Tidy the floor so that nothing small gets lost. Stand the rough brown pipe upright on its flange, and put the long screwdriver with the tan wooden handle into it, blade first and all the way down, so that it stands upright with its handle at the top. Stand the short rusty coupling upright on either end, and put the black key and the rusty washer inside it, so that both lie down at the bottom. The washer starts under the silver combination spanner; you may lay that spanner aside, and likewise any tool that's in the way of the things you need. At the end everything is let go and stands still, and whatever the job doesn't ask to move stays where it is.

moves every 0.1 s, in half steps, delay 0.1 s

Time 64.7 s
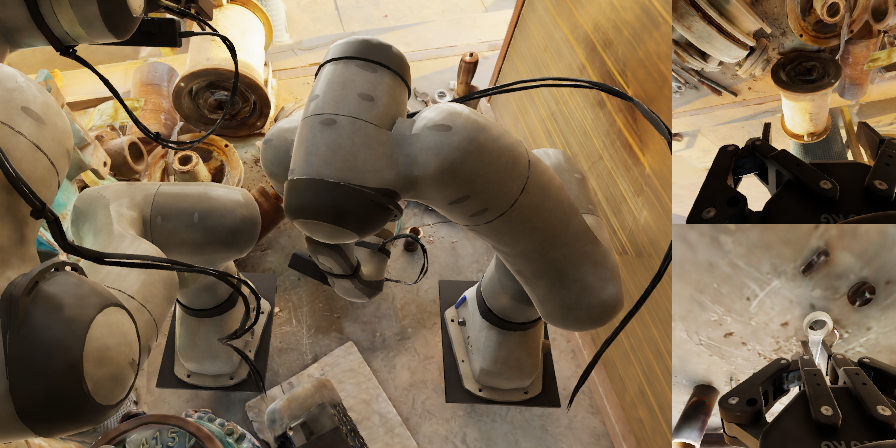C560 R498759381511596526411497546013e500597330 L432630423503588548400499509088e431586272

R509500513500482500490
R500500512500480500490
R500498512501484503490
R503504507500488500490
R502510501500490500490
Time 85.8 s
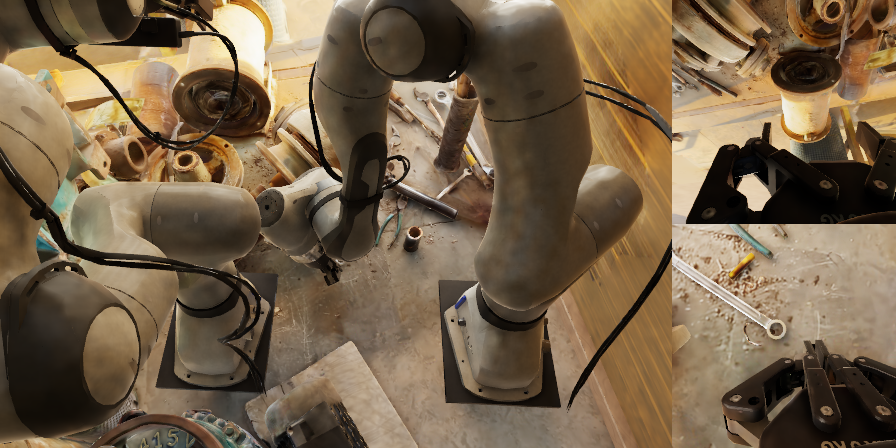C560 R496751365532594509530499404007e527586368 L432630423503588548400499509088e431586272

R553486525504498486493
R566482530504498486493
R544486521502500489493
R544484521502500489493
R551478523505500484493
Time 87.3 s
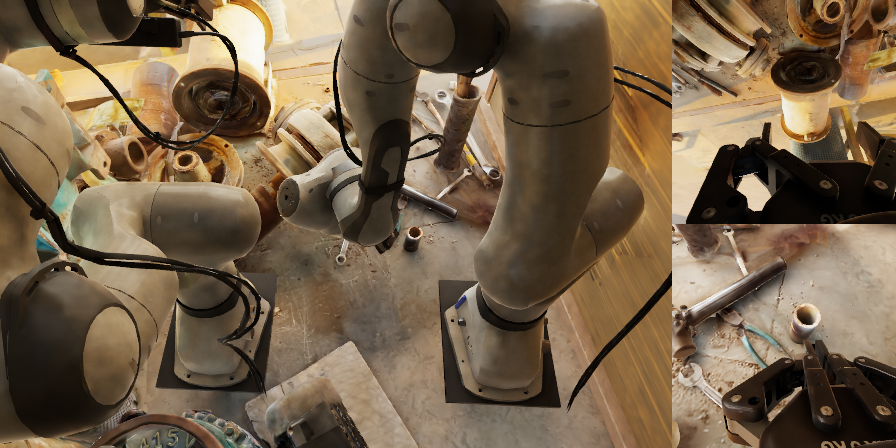C560 R528738380561576520532499405007e534578363 L432630423503588548400499509088e431586272

R513498506503500492493
R513500506503500492493
R513498506504500491493
R513498506505498492493
R507500504503498495493
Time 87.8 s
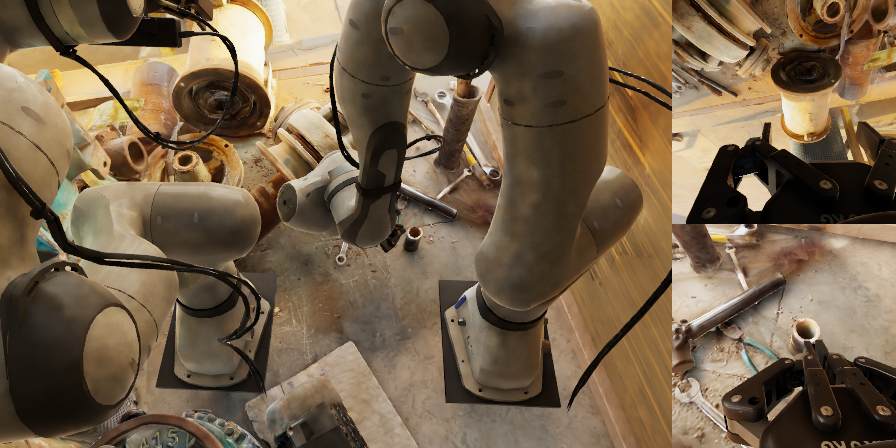C560 R532737381567571522532499405007e532579363 L432630423503588548400499509088e431586272

hold
hold
hold
hold
R517504506
R532506509
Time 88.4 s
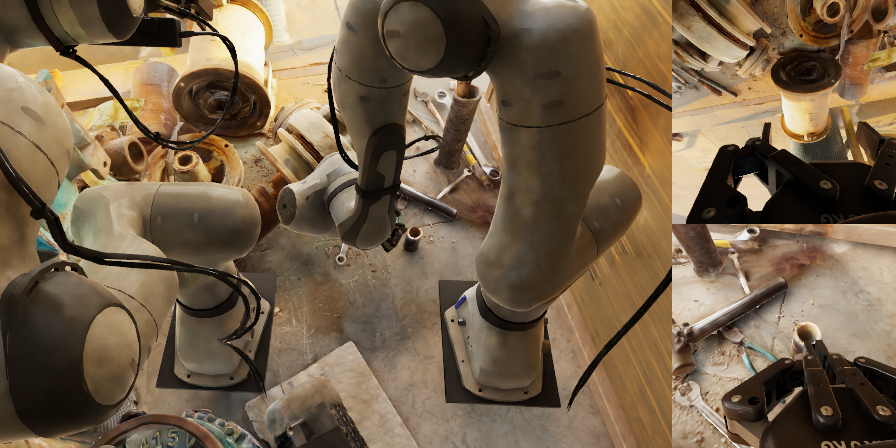C560 R533737382568570523533500405007e532580363 L432630423503588548400499509088e431586272

R538508510
R528506508
R513502506
R508504503
R508508503
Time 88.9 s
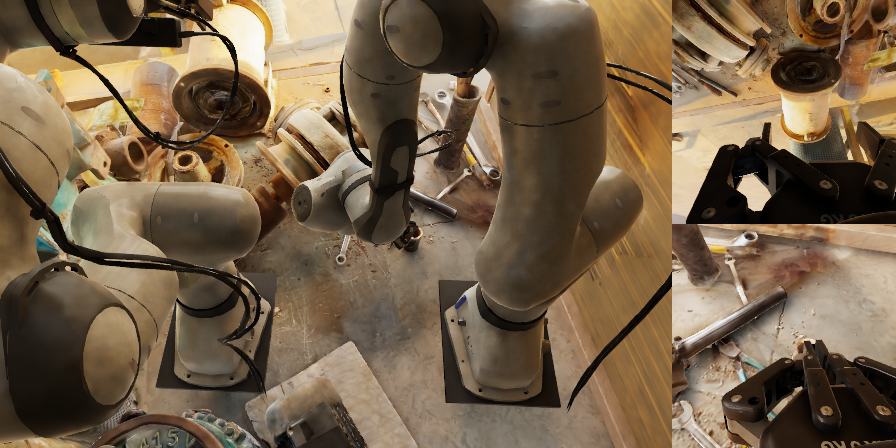C560 R539739384568570523533499405007e533580365 L432630423503588548400499509088e431586272

R512512503
R512514503
R508508503
R502508501
R499510502
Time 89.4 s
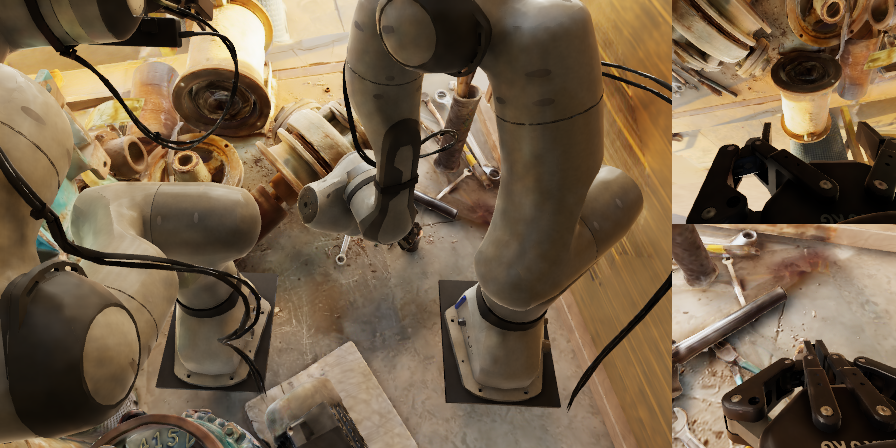C560 R542741384568570523533499405007e533581367 L432630423503588548400499509088e431586272

R499510502
R499506502
R500500500500500500514
R500498500500500500513
R500498500500500500513
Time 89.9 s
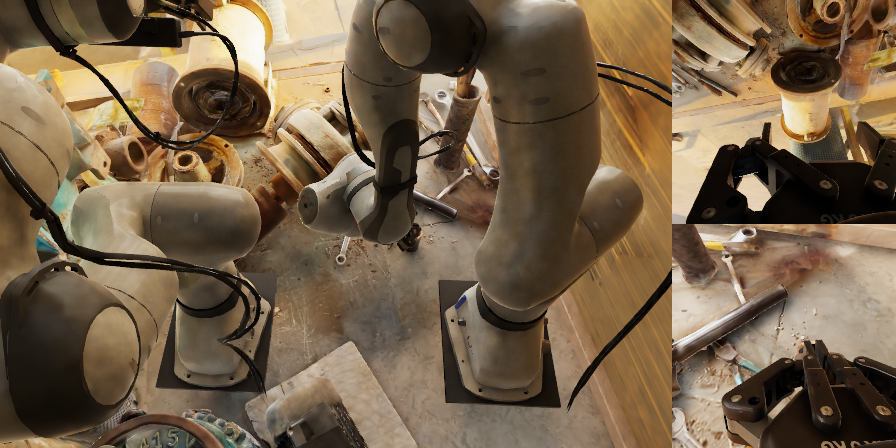C560 R542743384568570523533499405011e532582368 L432630423503588548400499509088e431586272

R500498500500500500505
hold
hold
hold
R497484498
R491470496
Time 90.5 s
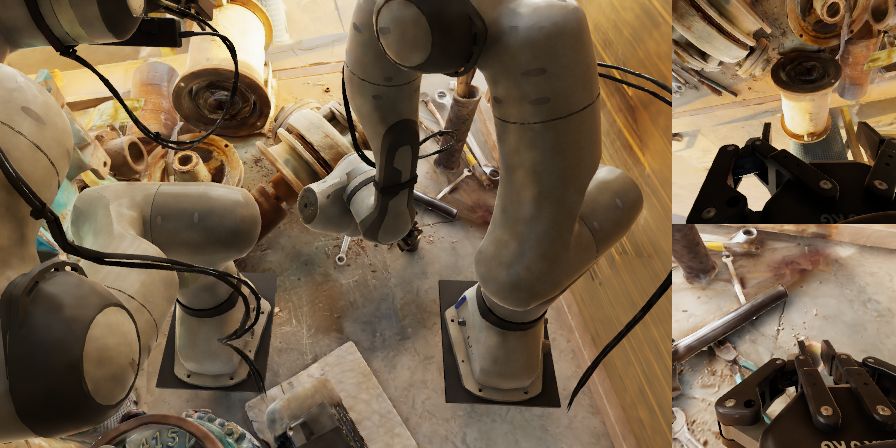C560 R541742384568570523533499405020e533581367 L432630423503588548400499509088e431586272

R496468495502500511540
R505476496503500521540
R519488496503502525540
R522492500502502523533
R513496499503500518524
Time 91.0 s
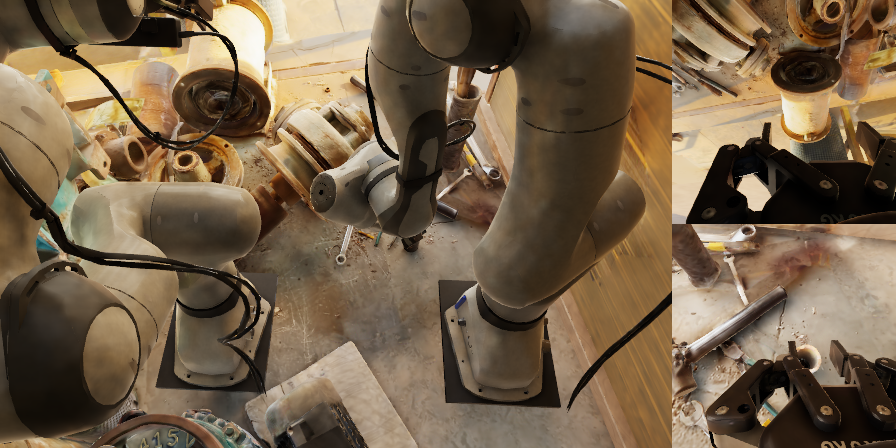C560 R542736383558578524531505405043e540573360 L432630423503588548400499509088e431586272

R509498497501500513516
R509490501502500515507
R507486500501500520500
R508490498500500514500
R507496500
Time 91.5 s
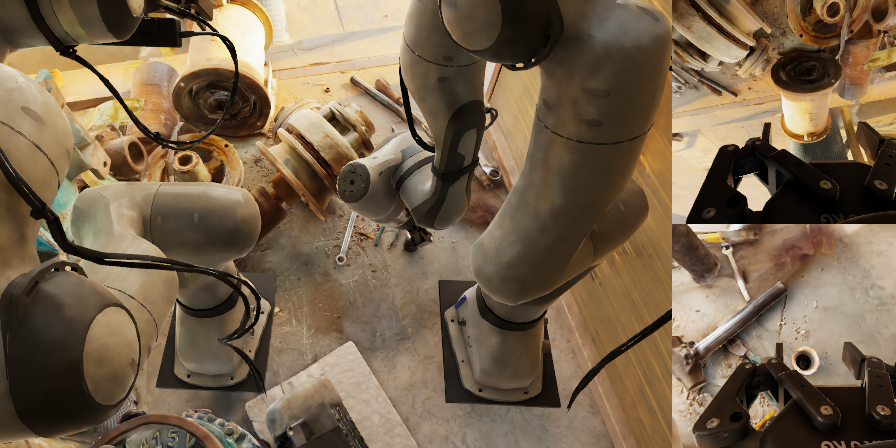C560 R544734383546586525530511405063e547568356 L432630423503588548400499509088e431586272

R498504503
R499504502
hold
hold
hold
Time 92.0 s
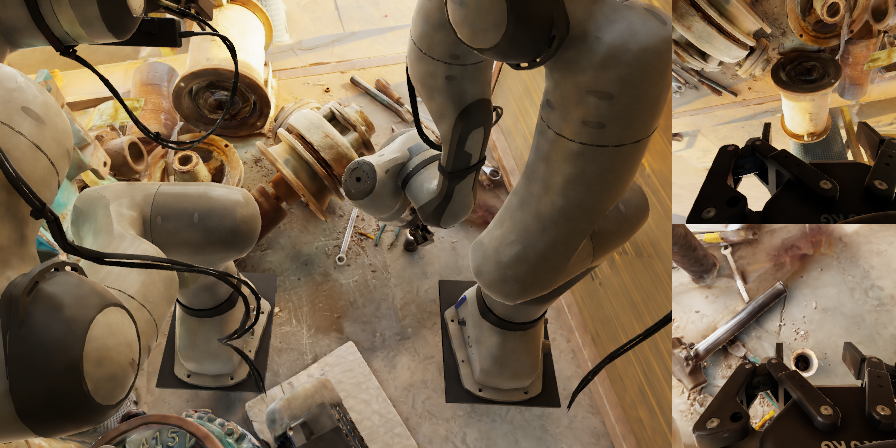C560 R544734383545586524530511405063e548567355 L432630423503588548400499509088e431586272

hold
hold
hold
hold
hold
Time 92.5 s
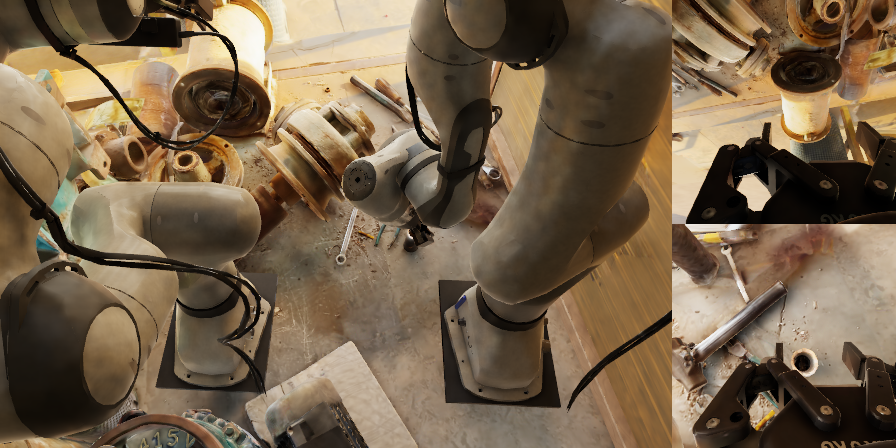C560 R544734383545586524530511405063e548568355 L432630423503588548400499509088e431586272

hold
hold
hold
hold
hold
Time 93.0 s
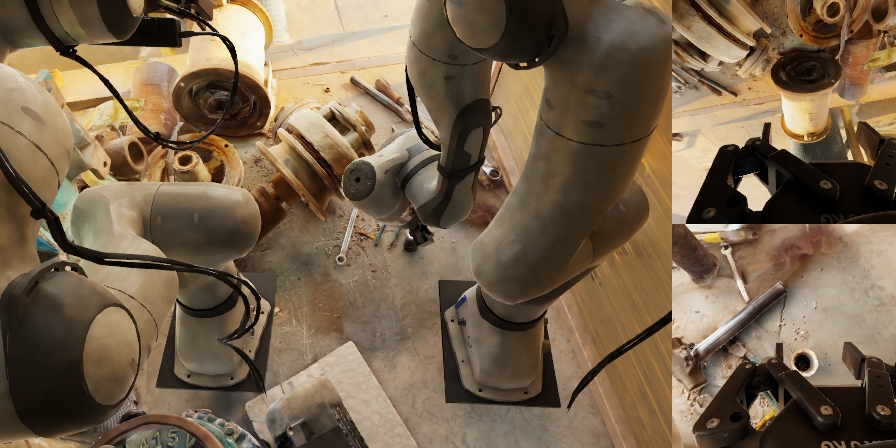C560 R544734383545586524530511405063e548568355 L432630423503588548400499509088e431586272

done
